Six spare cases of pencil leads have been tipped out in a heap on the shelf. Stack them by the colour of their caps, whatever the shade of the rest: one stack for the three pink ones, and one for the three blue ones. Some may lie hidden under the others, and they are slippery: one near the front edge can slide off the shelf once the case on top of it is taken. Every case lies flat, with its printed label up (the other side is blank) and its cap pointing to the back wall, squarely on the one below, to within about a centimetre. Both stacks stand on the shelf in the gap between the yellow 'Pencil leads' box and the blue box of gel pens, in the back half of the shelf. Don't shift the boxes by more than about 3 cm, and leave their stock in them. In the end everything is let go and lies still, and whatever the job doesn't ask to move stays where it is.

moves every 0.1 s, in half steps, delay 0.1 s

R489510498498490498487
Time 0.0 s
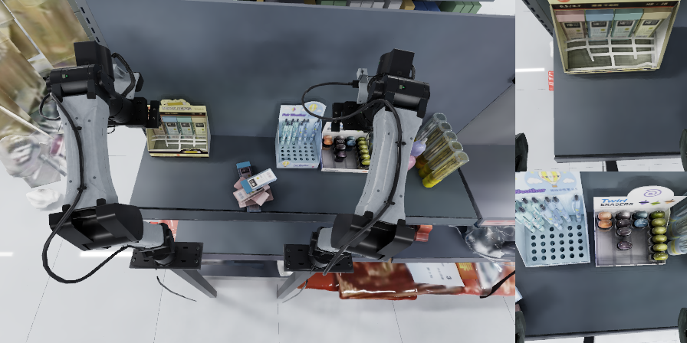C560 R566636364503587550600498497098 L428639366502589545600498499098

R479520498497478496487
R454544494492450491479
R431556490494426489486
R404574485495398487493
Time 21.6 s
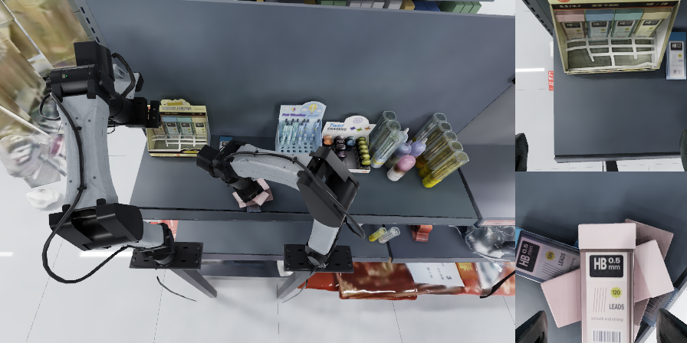C560 R499692346524592530557512419070 L428639366502589545600498499098

hold
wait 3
R501518504497500494500
R501534506492502491500
R504550509490502488500
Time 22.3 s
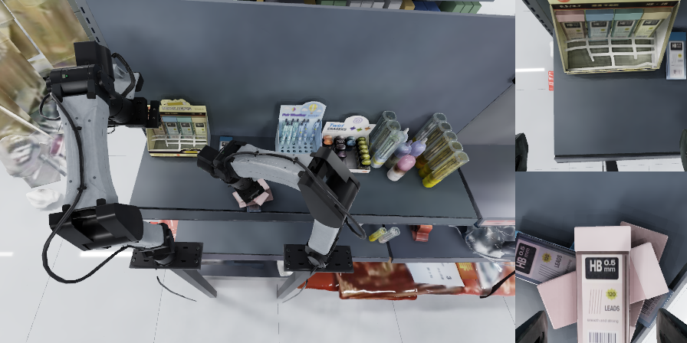C560 R500693346525592529557510418070 L428639366502589545600498499098

R504560509485504485500
R502554512488504488500
R498544513490502492500
R492530512493502497500
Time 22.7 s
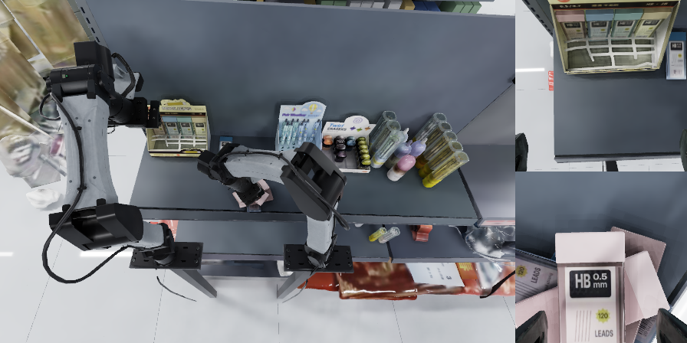C560 R502700346534591523556501417070 L428639366502589545600498499098

R490524510494500499500
R490518510
R489514508
R489512508
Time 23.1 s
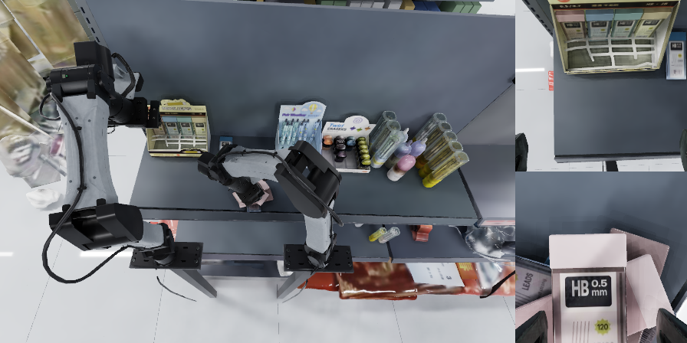C560 R502702347535591523556499417070 L428639366502589545600498499098

R489512508
R489512508
R489512508
R491510506
R492506501
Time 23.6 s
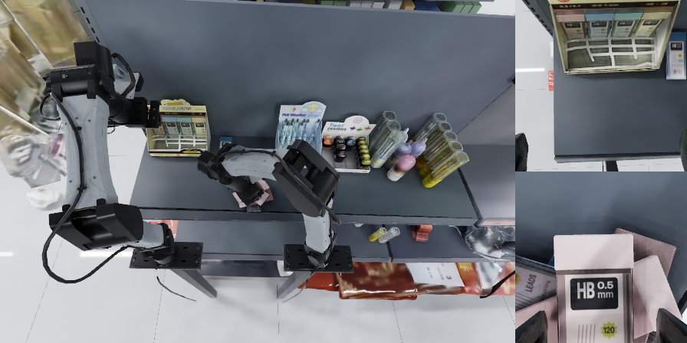C560 R502703348535591522556498417070 L428639366502589545600498499098

R494502499
R496500499
hold
hold
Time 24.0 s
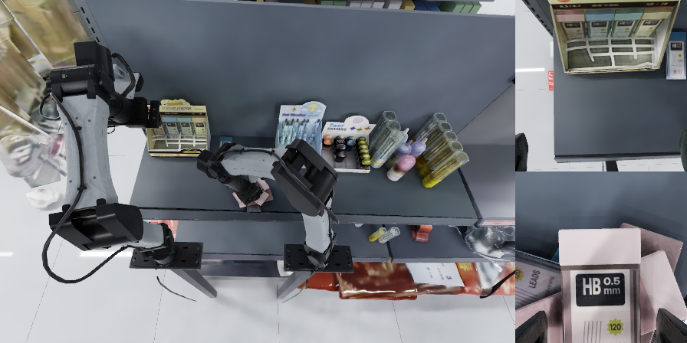C560 R501703348534592521556498417070 L428639366502589545600498499098

hold
hold
R502500500500502498469
R502500500500502498469
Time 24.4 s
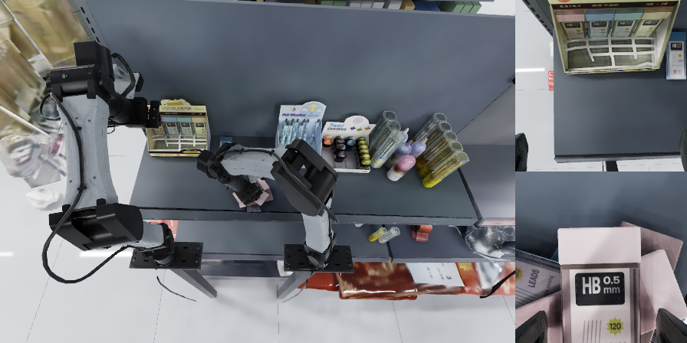C560 R501703348534592521556498417056 L428639366502589545600498499098

R502500500500502498484
R504500497500500498494
R504500497500500498494
R504500497500500498493
R504494497500500500490
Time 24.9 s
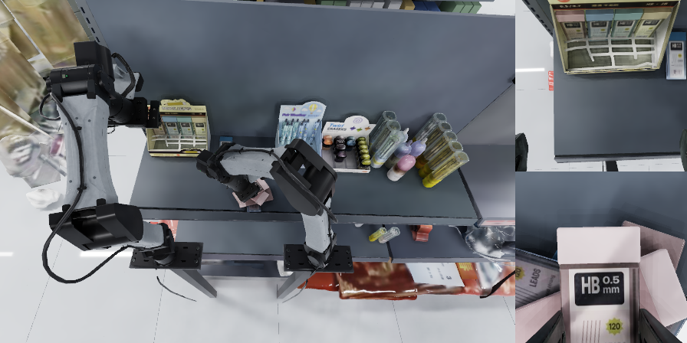C560 R500703348534592521556498417047 L428639366502589545600498499098

R504490499502500502504
R504472499506500509500
R504456499511498514500
R518442501515484524500
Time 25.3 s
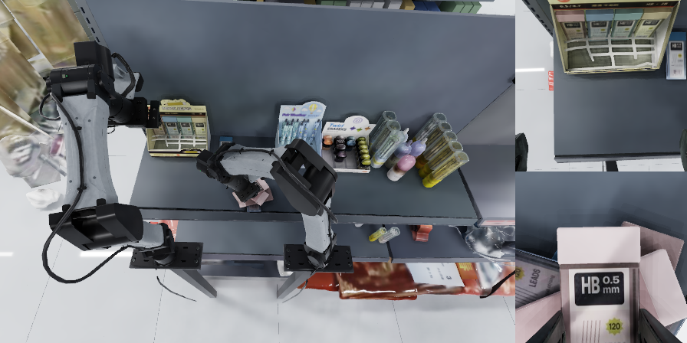C560 R500702348533592522556500417046 L428639366502589545600498499098

R535440502518472529500
R564462504519444527500
R575484510522420522500
R588508514532396508500
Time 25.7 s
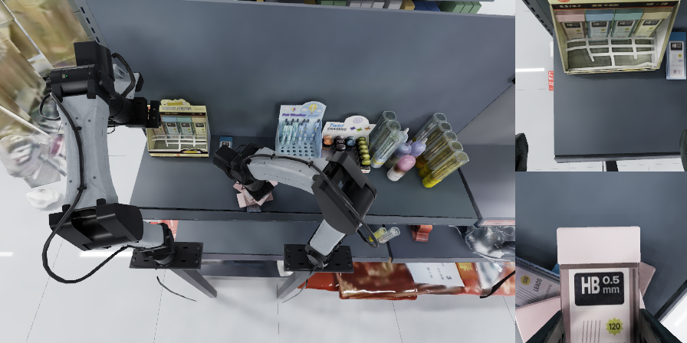C560 R513696346517593532569512428046 L428639366502589545600498499098

R586518523544382498500
R567516530551384488500
R547508536556392481490
R516494542552412482504
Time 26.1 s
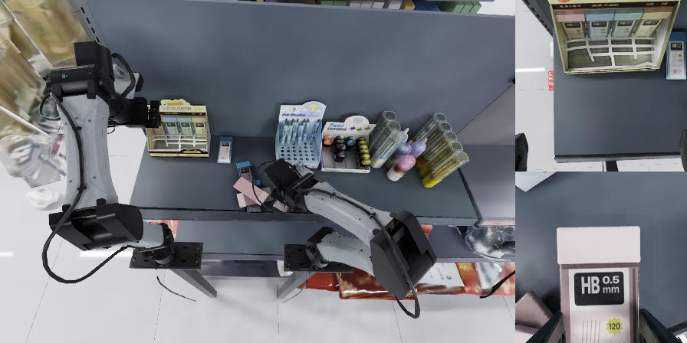C560 R533702344501587549594516469046 L428639366502589545600498499098

R501486538544430486500
R484478535533450492500
R479478530526468499500
R476480523521478502500
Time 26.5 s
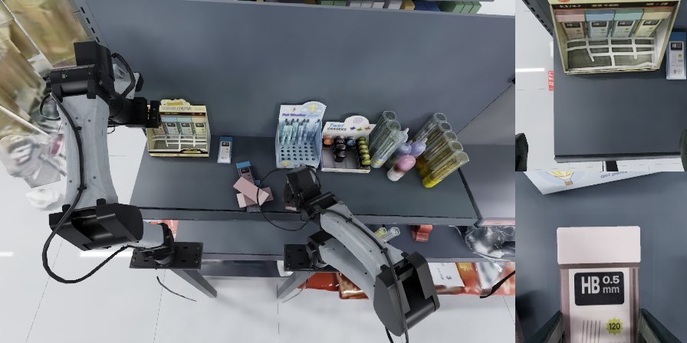C560 R536702347494581558599511495046 L428639366502589545600498499098

R479484520517486505500
R481484520515492505500
R483484519514494508500
R485484517514496508490
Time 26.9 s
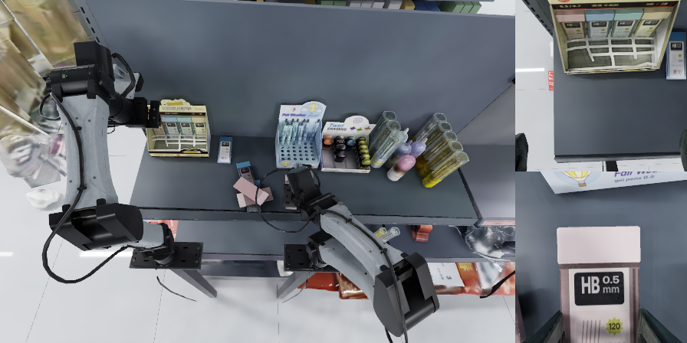C560 R535702347492580559599511499046 L428639366502589545600498499098

R488486514511498506504
R492490510507498505500
R495494507
hold
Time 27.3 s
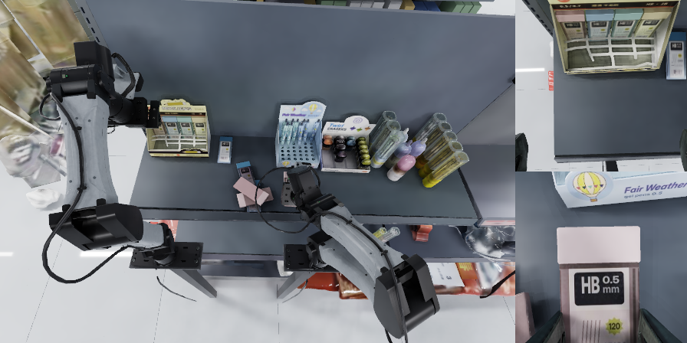C560 R533701349489577563599513502046 L428639366502589545600498499098

hold
R500502498500500500490
R502502498500500500504
R502504500496502499500
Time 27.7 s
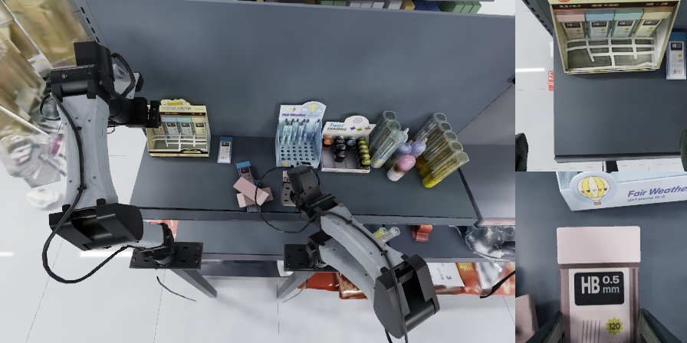C560 R533701349488577563599514502046 L428639366502589545600498499098

R502506500493502495500
R498510502489500494500
R500508508484502491500
R498498511489502494500
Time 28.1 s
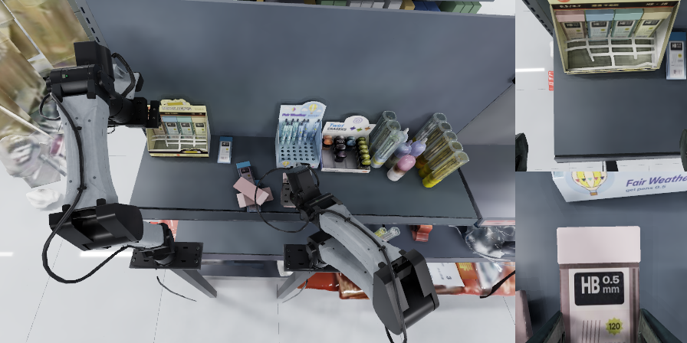C560 R533704348491581558599511501046 L428639366502589545600498499098

R495492515489502494500
R496498513487502494500
R496502513482502491500
R498500509487502494500
